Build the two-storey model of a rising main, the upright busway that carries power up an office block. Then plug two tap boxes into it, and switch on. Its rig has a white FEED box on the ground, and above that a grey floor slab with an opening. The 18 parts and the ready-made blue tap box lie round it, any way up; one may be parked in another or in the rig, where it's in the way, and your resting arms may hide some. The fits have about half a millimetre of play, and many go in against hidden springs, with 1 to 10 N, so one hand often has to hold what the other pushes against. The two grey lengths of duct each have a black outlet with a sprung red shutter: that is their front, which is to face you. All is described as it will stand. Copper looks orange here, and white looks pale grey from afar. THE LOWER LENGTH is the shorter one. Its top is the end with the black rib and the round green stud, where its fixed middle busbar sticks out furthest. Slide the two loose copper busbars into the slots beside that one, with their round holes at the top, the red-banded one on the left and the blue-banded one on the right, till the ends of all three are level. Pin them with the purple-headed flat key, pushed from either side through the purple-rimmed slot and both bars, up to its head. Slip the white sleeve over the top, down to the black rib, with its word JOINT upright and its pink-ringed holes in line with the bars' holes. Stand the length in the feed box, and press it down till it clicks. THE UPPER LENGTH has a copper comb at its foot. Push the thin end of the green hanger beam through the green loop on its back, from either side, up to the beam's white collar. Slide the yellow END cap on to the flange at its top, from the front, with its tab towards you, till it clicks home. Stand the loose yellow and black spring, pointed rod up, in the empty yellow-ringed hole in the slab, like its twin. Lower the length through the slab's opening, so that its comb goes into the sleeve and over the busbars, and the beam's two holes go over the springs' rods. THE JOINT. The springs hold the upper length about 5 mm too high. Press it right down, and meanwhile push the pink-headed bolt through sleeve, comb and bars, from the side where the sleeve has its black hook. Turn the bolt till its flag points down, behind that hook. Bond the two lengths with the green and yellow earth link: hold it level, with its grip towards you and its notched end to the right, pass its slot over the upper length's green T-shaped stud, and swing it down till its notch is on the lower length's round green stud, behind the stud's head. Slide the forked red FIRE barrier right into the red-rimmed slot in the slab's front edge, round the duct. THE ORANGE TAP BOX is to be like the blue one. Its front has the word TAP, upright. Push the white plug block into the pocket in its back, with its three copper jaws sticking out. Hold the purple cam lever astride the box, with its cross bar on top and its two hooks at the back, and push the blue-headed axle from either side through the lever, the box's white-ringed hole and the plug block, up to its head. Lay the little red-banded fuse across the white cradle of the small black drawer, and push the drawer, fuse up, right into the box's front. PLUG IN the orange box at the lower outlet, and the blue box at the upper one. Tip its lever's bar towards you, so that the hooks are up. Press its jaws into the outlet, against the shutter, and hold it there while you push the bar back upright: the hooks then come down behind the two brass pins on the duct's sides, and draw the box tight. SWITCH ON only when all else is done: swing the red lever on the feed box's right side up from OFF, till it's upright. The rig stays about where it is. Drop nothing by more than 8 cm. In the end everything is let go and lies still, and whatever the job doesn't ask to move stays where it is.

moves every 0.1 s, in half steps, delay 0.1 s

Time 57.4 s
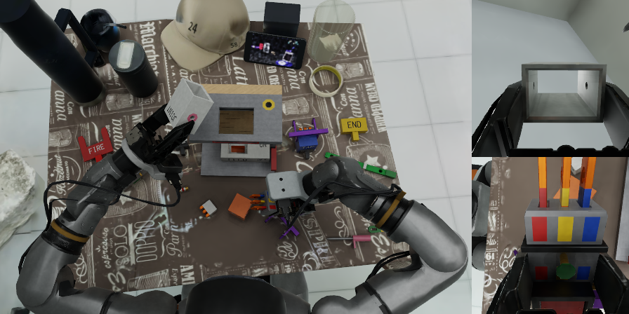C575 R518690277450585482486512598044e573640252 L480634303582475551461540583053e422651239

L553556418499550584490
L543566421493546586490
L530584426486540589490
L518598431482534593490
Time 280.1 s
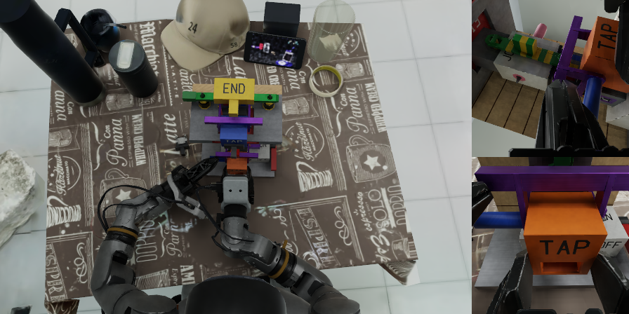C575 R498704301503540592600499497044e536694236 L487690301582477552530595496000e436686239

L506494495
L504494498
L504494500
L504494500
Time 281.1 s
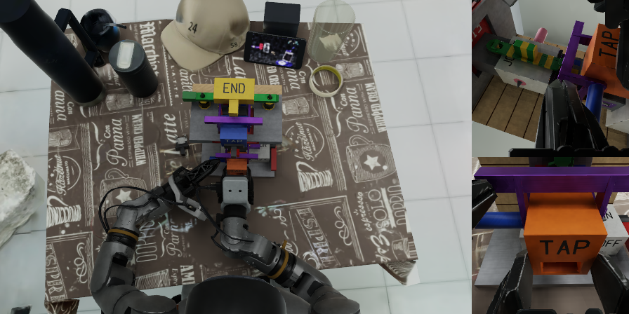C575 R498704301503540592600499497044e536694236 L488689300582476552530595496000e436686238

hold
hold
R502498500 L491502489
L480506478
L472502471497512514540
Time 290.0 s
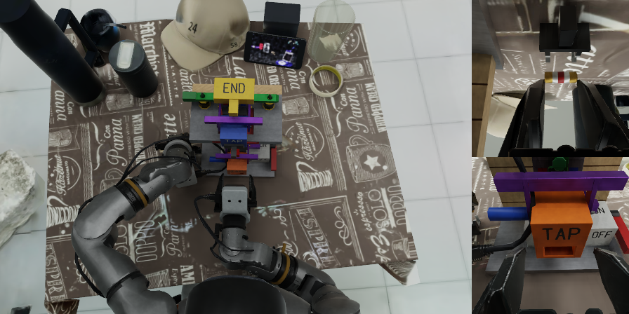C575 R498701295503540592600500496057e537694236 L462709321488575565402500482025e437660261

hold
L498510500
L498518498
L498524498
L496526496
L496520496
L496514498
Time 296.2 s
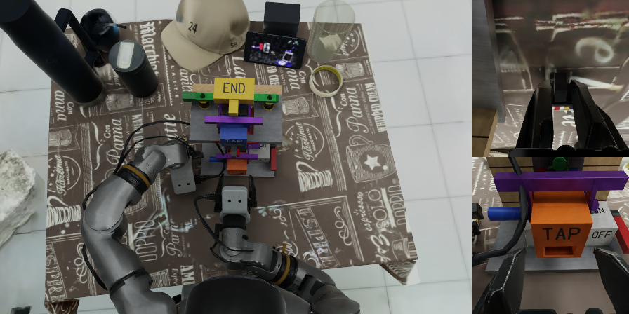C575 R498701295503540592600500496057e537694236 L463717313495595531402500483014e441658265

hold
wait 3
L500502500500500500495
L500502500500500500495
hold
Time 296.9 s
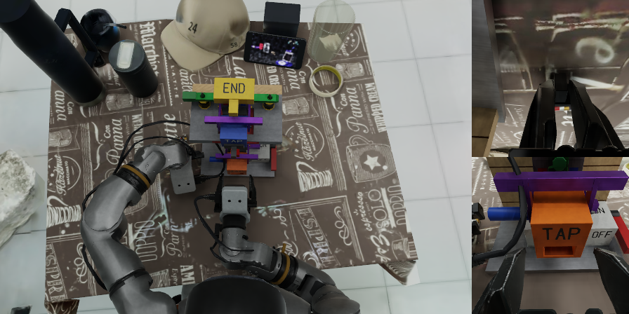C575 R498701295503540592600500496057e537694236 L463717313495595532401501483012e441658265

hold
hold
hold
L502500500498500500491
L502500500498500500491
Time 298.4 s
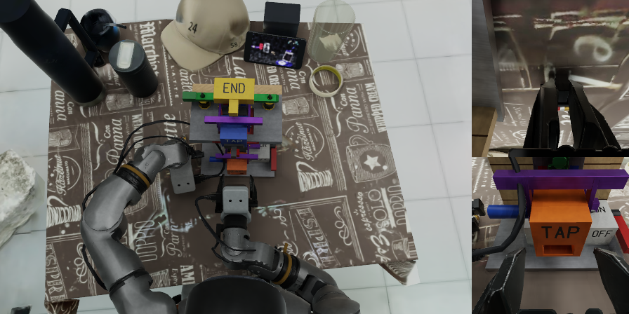C575 R498701295502541591600500498057e538694236 L463717313494595531402500482009e441657265

R574496484492486505500 L502474478495474494492
R606494485500498502500e589486444 L501484466493464491492
R609486489508504505500e584476431 L502488456489460491492
R618482502514512501500 L509488443487462491492
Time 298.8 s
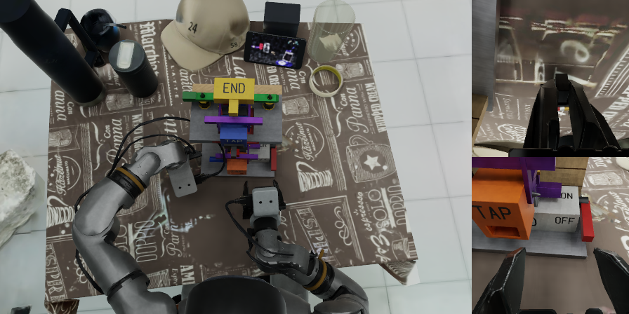C575 R514704291495549587600500506057e554691230 L461712308491596525406500467009e438656263

R621476515520516500500 L516488433487464491492
R602476527518514502500 L526486428489476491492
R587478536516512499500 L535484425491486493492
R554484531512508499500 L549484426494504495492
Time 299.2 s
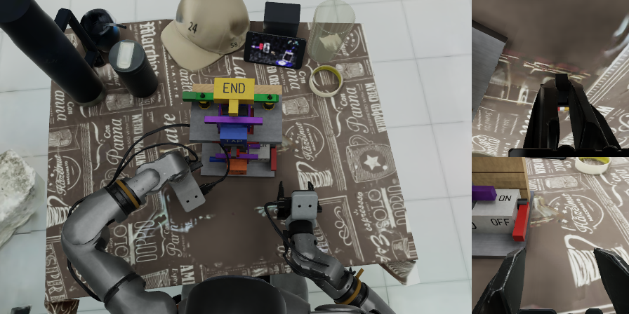C575 R533702293501543590600500499057e566685219 L463710296490598515414499449009e434656260

R531494515504506500500 L559484427496516498492
R514496505 L570482436502532498492
R510498503 L577482444506544501492e526488526
R510498503 L584482463516552503492e543484538
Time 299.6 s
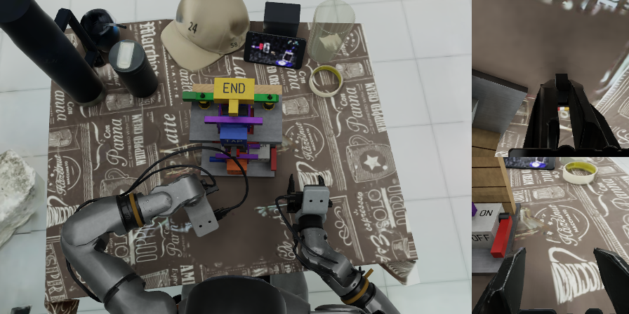C575 R537701295503541591600501497057e567683219 L474707283493599514408499460009e435656260

R510498503 L585490471520554506492
R508498503 L581496489522548504492
R504500500 L576494509528542502492
L558494523528528500492e552482527
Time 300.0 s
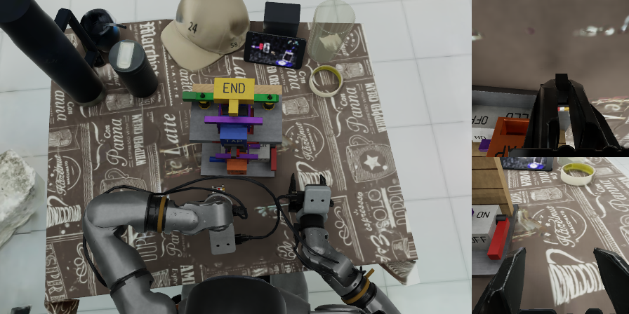C575 R538701295504540591600500496057e568683219 L489705279498597526400500492009e444655267

L543496532526516500492e544476520
L524500524516508499492
L515504513508504499492
L507500509
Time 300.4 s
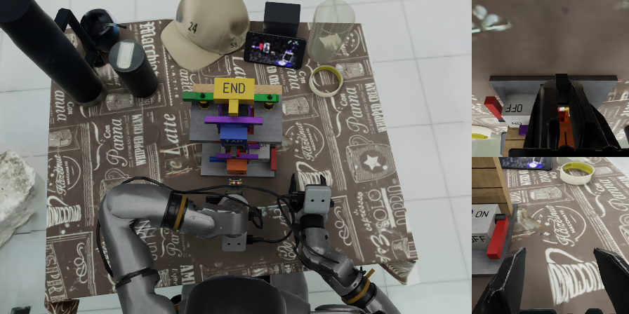C575 R538701295504541591600500496057e568683219 L496704283501593538400500502009e451652270

L508498505e508488503
L506496503e506486503
hold
L502502496
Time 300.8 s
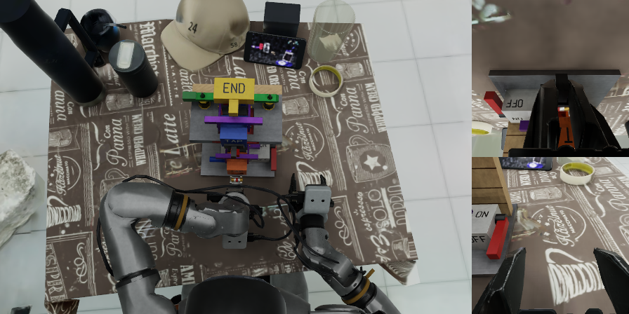C575 R538701295504540591600500496057e568683219 L497704284501591541400500503009e452650271

L504500498
L504500498
hold
hold
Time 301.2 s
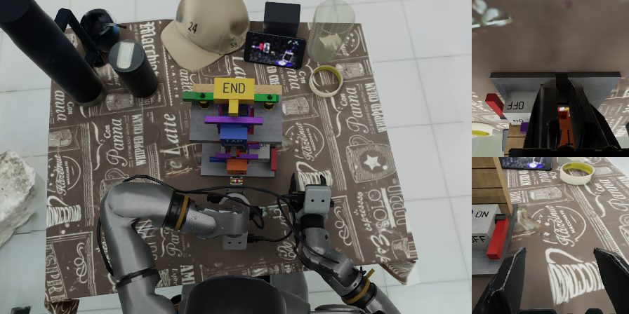C575 R538701295504540591600500496057e568683219 L497704284502592540400500503009e452650271

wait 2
L499500506
L501500510498498500492
L499500512
L499498510e504478500
L501496510e506476501
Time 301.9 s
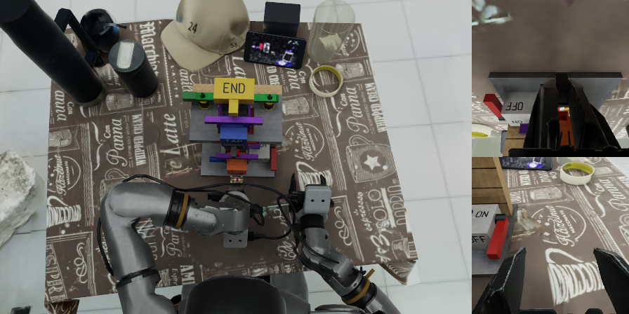C575 R538701295504541591600500496057e568683219 L497705284501592539400500502009e452650271

L497500508
L497504506
L497500508
L497498508
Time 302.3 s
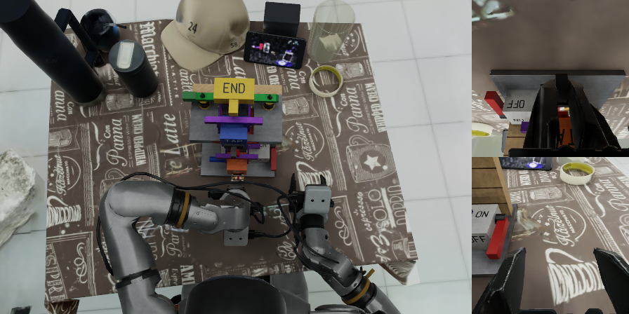C575 R538701295504541591600500496057e568683219 L497704285502592539400501503009e453648271

L497498508
L497498510e502484500
L497498512e504482500
L497498512
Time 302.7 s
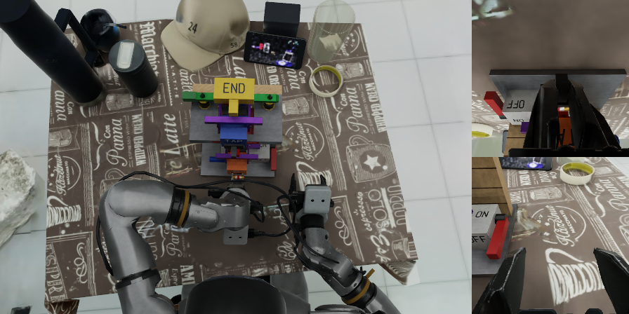C575 R538701295504541591600500496057e568683219 L497704286502592539400501503009e453647271

L499500512
L499498514
L499498516
L500498518
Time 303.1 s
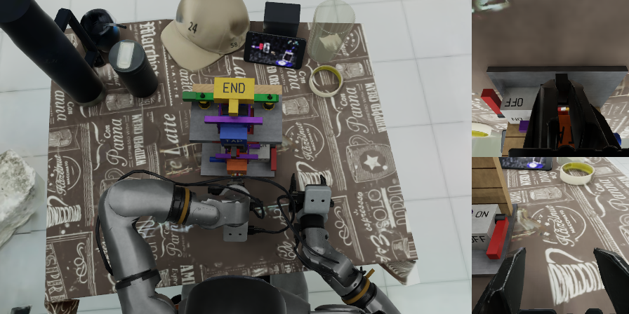C575 R538701295504541591600500496057e568683219 L497705288502592538400500504009e454645271

L500498520
L500498520
L499498512
L501498514
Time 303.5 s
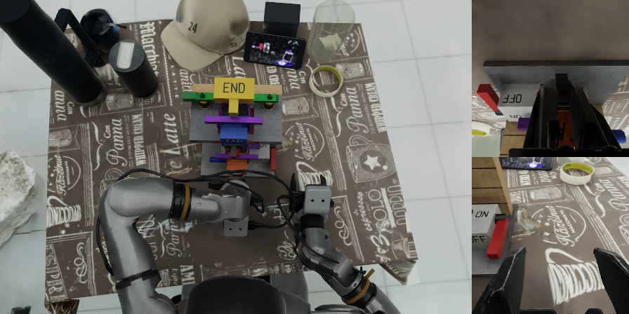C575 R538701295504541591600500496057e568683219 L497705290502592539400500503009e454645271

L500498518
L500496522
L500496518
L499496510
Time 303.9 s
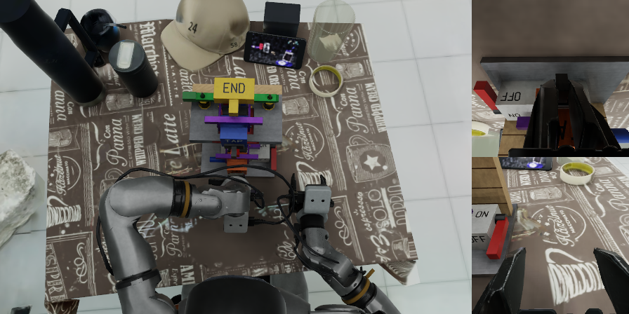C575 R538701295504541591600500496057e568683219 L497705292501592538400500503009e454645271

L499496506
L499496506
L499496506
L499496506
L500496504
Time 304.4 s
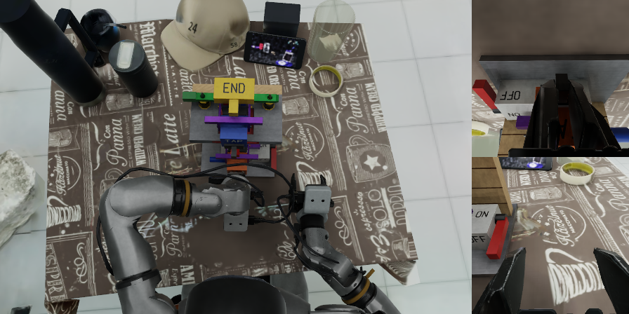C575 R538701295504541591600500496057e568683219 L497705293501592538400500503009e454645271

L500498504
L500498504
hold
hold
hold
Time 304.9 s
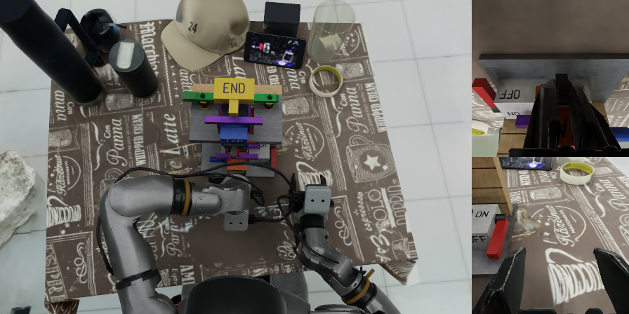C575 R538701295504541591600500496057e568683219 L497704293502592539400500503009e454645271

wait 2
L500498502
L499496506
L499494510502498498492
L499494512
L499494510
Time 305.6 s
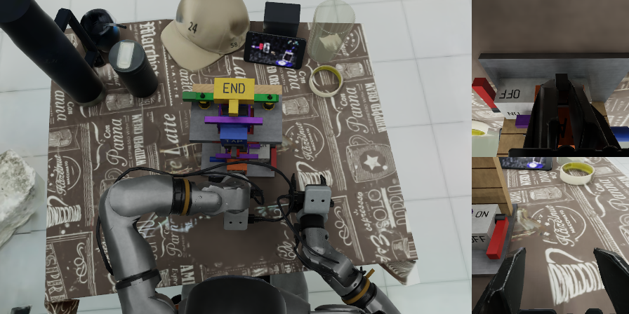C575 R538701295504541591600500496057e568683219 L497704293502592538400500503009e454644271

L499494510
L499496506
L500498502500498498492
L500500498498500500492
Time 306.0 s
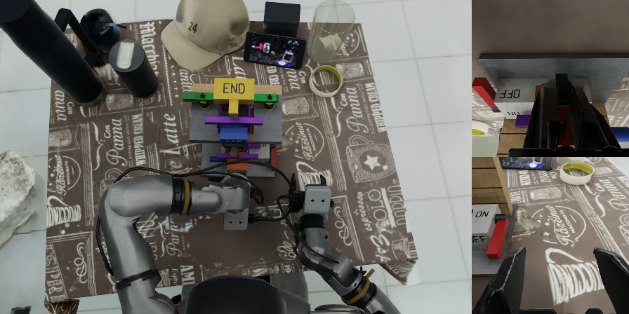C575 R538701295504541591600500496057e568683219 L497704293502593538400501503009e454644271

L501502494
L501502494
L500500498
L500500502
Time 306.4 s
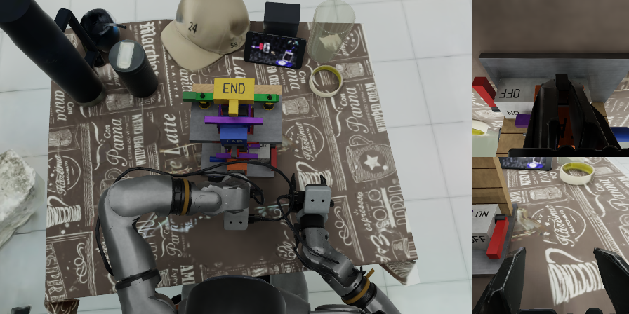C575 R538701295504541591600500496057e568683219 L497704293502593538400501503009e454644271

hold
hold
hold
hold
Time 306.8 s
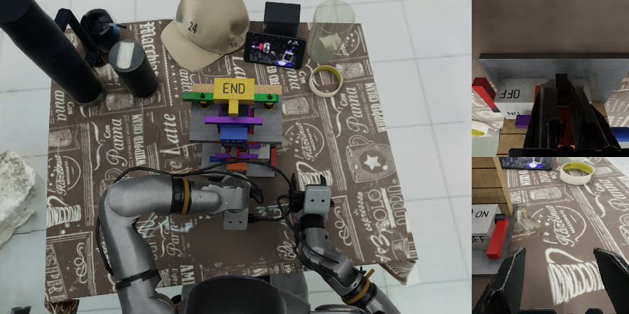C575 R538701295504541591600500496057e568683219 L497704293502593537400501503009e454644271

R500500502 L502500500500500498514
L502500500500502498514
L502500500500502500510
hold
R482512502504492500460 L501490492
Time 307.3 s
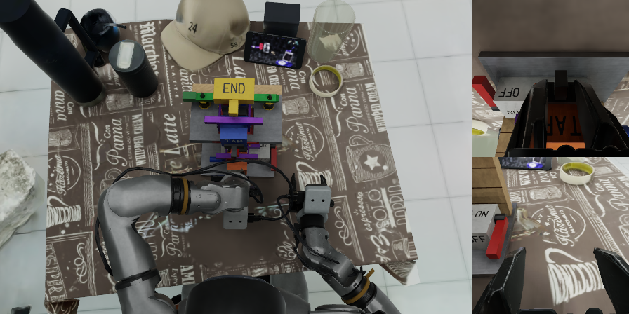C575 R538701295504541591600500496057e568683219 L497704293502593538400501503021e454644271

R464526503504484502460 L501480488
R444536501508476501460 L499468484500500500524
R432542500508472501477 L498466482498500498524
R446530499508478499494 L497474484498500498513
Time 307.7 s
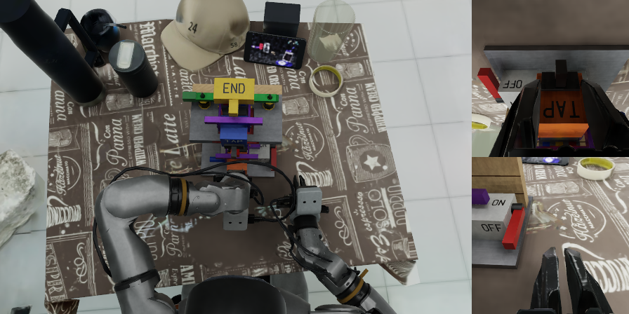C575 R531706296494539592600501506004e566685219 L497700293502592539400501504037e453642270

R448530501508476499500 L480476480
R444532503508470497500 L462472479
R458522502506478499500 L446476475
R478510498502490498500 L450486474
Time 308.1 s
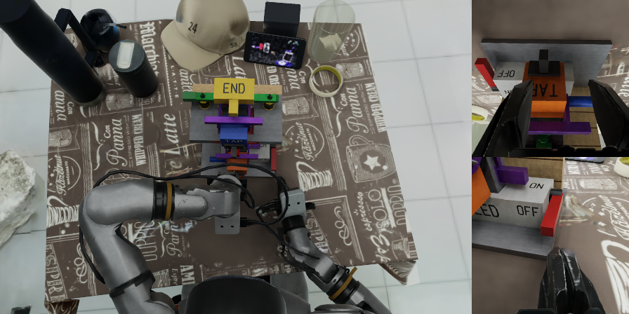C575 R523711296482536592598500519000e563687220 L493695291503592539400502502044e449639268

R490500497 L458494476
R492498499 L468498481
R494498499 L473500486
R494498499 L477504488
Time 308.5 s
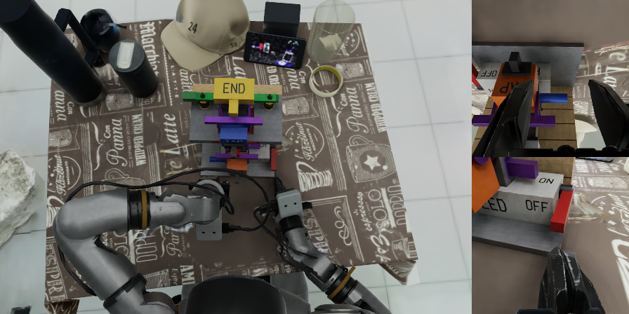C575 R521713296479535591597500523000e563687221 L484692287503592538400502503044e440637262

R496498500 L481504488
L483506490
L485506491
L485504493
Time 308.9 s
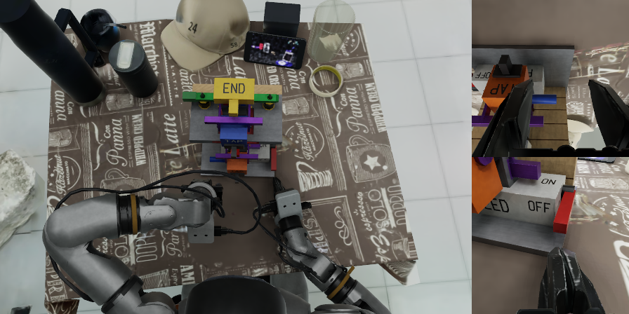C575 R521713296478535591597499523000e563687221 L481692286503592538400502503044e436637259

L485504491
L485504493
L491506493
L496506496
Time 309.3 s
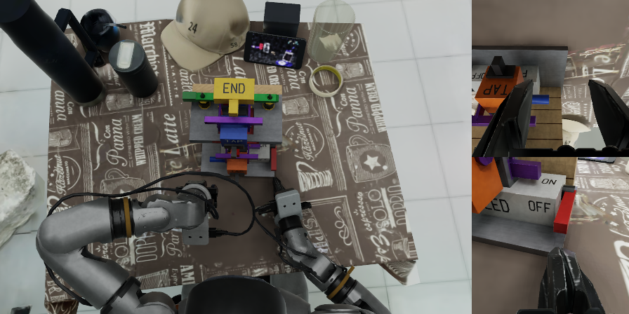C575 R520713296478535591597499523000e563687221 L479691285503592538400502503044e435636258

L498506496
L498506496
L498506498
L498506498
L498504498
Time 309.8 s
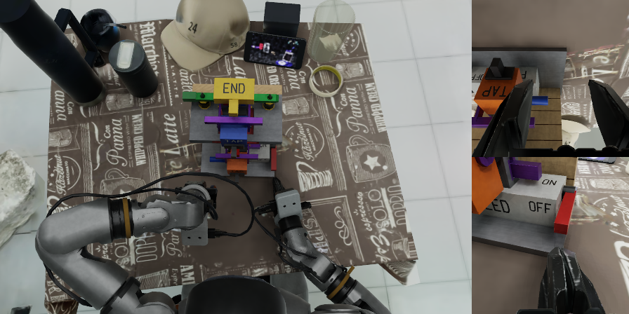C575 R520713296478535591597499524000e563687221 L479692285503592538400502504044e434636257

hold
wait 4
R497504512
R494510526
R495516532
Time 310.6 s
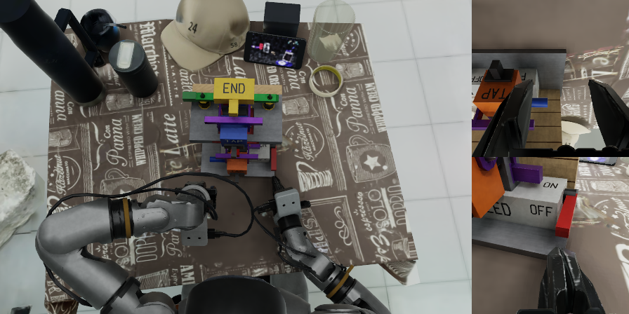C575 R520712297478534591597500524000e563687221 L479692285503593538400502504044e434637257

R499520530
R502500518
R505478506
R506460505
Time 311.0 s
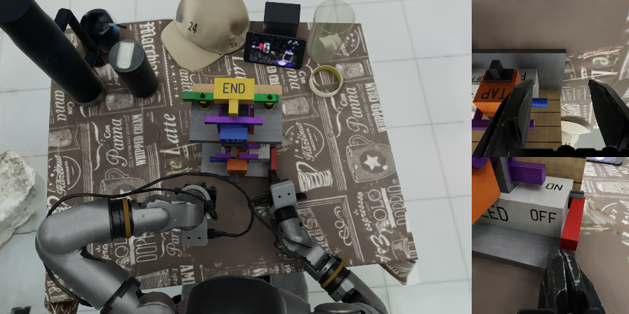C575 R518714301477535591597499525000e560689225 L478692285503593538400502504044e434637257

R505450508
R505450514
R506450521
R506456525
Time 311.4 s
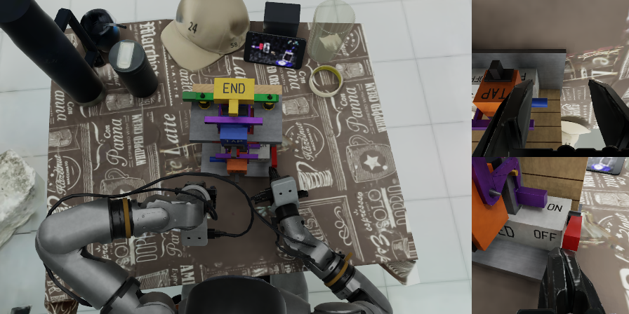C575 R518707302477536591597499525000e562688228 L478692285503593538400502504044e434637257

R508460529
R507466533
R509468535
R509476533
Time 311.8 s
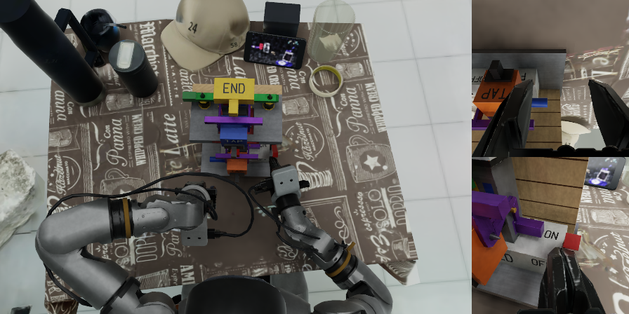C575 R518701306476535591597499526000e562687232 L478692285503593538400502504044e434637257

R510486527e493502515
R510490525e491502509
R510494519
R512492519
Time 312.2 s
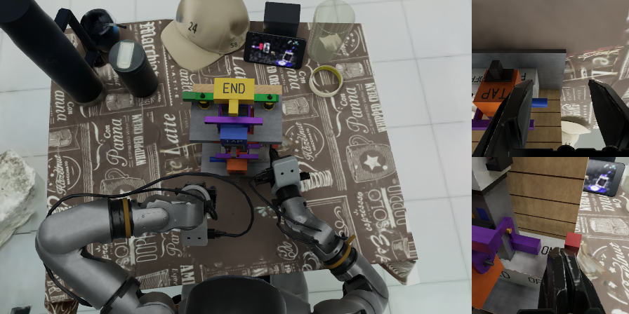C575 R518698310476535590597500525000e561687236 L478692285503593538400502504044e434637257

R510492521
R510492523
R509494517
R509496511
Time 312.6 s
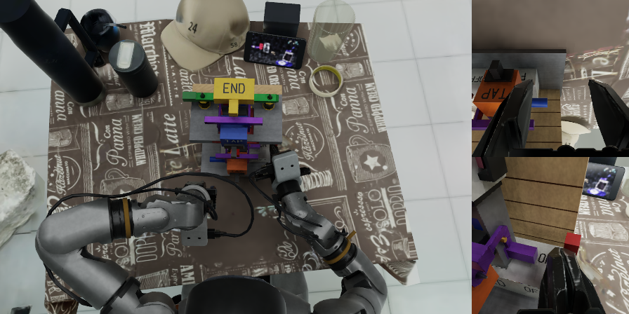C575 R518698312476535591597499526000e560686237 L478692285503593538400502504044e434637257

R509496509
R507496507
R507496507
R507496507
R507496507
R506496505
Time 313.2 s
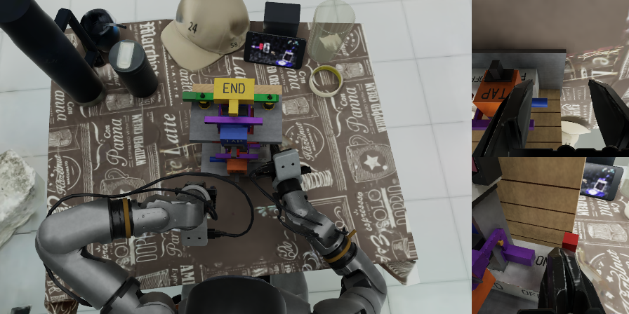C575 R518698313477535591597500525000e560686238 L478692285503593538400502504044e434637257

R504498502
R504498502
R505494484
R507490468
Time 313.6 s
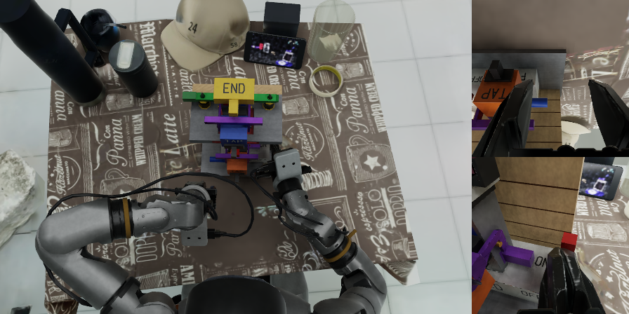C575 R519697313477535591597500524000e561686237 L478692285503593538400502504044e434637257

R506486452502498500540
R500490450500496500540
R500488456500496500533
R497490464498496500513
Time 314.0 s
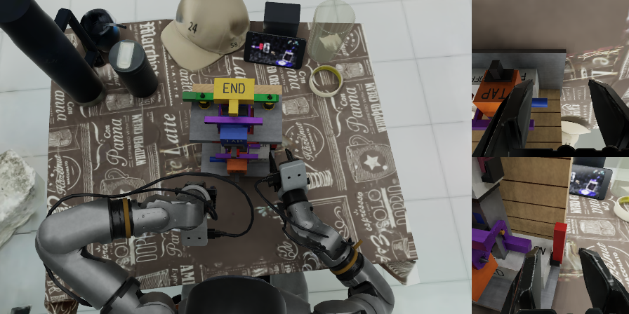C575 R521695307479534592597499523037e563686233 L478692285503593538400502504044e434637257

R499494470
R498498474
R498500476
R498502476
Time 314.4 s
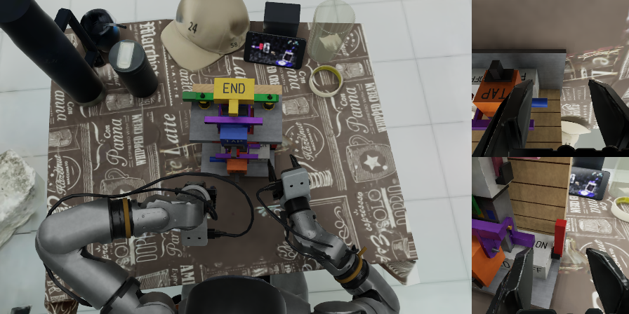C575 R522693303478533592597499523044e565685230 L478692285503593538400502504044e434637257

R500502476
R500500476
R498502482
R495504488
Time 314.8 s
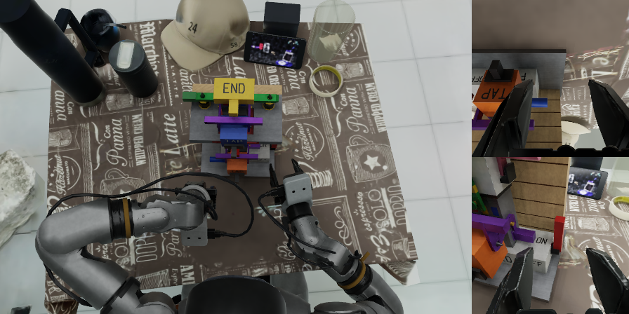C575 R522692300478533592597499523044e566685228 L478692285503593538400502504044e434637257

R497508492
R497508492
R497508492
R495508492
R495506494
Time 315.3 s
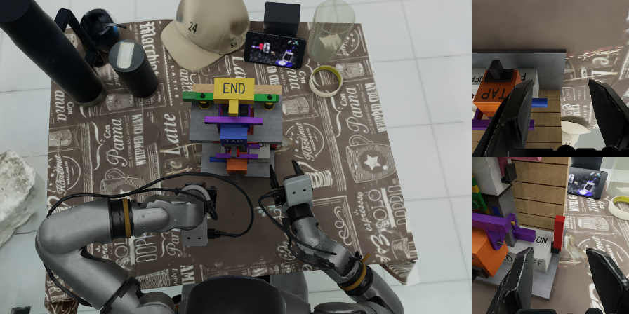C575 R523692300478533592597499523044e566684227 L478692285503593538400502504044e434637257

R497506494
R496504496
R498502498
hold
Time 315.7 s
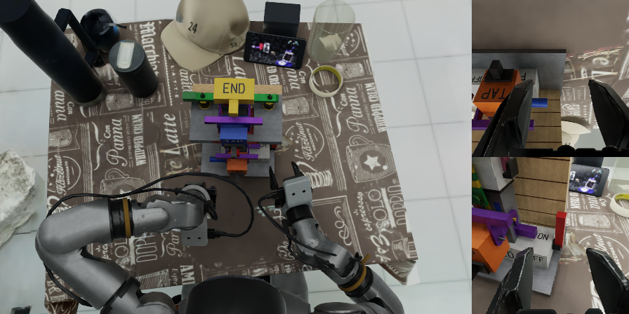C575 R522692299478535591597499524044e566684227 L478692285503593538400502504044e434637257

hold
hold
hold
hold
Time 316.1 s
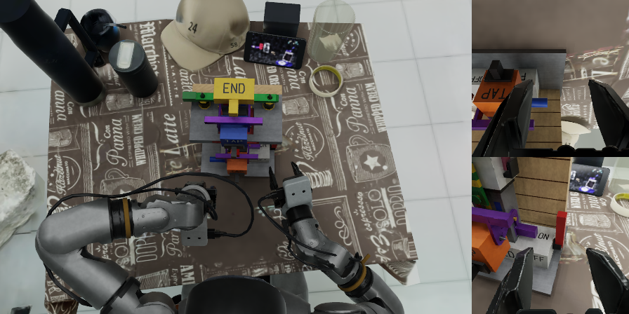C575 R522692299478535591597499524044e566684227 L478692285503593538400502504044e434637257

hold
hold
hold
hold
